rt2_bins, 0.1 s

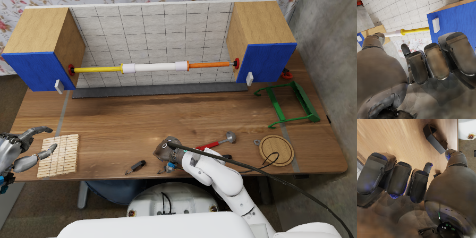R 330 19 64, 2 -5 -100, -88 -48 0, 34, tips -47 -143 241, -43 -185 240, -19 -147 138, 2 -150 134, 22 -156 126. L 345 356 286, 63 -61 -48, 69 16 71, 35, tips -74 145 226, -73 190 227, -35 155 128, -17 158 123, 1 165 116. Camera 19 -17 903, 52 -2 -85, -5 -100 0

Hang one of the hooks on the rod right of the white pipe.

0 128 129 128 128 128 128 155 128 128 128 128 128 128 128 128 128 128 128 128 128 128 128 128 128 128 128 128 128 154 128 128 128 128 128 128 128 128 128 128 128 128 128 128 128
